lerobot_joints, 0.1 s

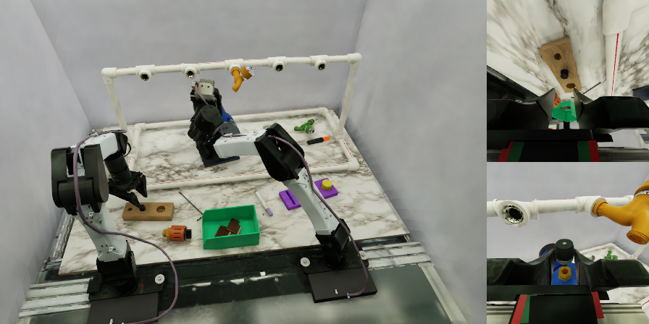R joints 48 132 102 65 61 -31, 496 11 312, 92 -30 27, -31 -95 0, 37. L joints 2 93 64 -61 1 -64, 265 286 86, 0 -1 -100, 92 -40 0, 39. Camera -425 22 886, 71 -9 -70, -12 -99 0
{"right_j1.pos": 47.6, "right_j2.pos": 132.2, "right_j3.pos": 101.7, "right_j4.pos": 65.2, "right_j5.pos": 61.4, "right_j6.pos": -31.1, "right_grip.pos": 43, "left_j1.pos": 2.1, "left_j2.pos": 93.2, "left_j3.pos": 64.5, "left_j4.pos": -61.5, "left_j5.pos": 0.9, "left_j6.pos": -64.0, "left_grip.pos": 46}

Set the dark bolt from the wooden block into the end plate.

{"right_j1.pos": 48.0, "right_j2.pos": 134.9, "right_j3.pos": 101.0, "right_j4.pos": 74.1, "right_j5.pos": 60.6, "right_j6.pos": -36.0, "right_grip.pos": 0, "left_j1.pos": 2.0, "left_j2.pos": 94.4, "left_j3.pos": 63.9, "left_j4.pos": -59.9, "left_j5.pos": 0.9, "left_j6.pos": -59.2, "left_grip.pos": 46}
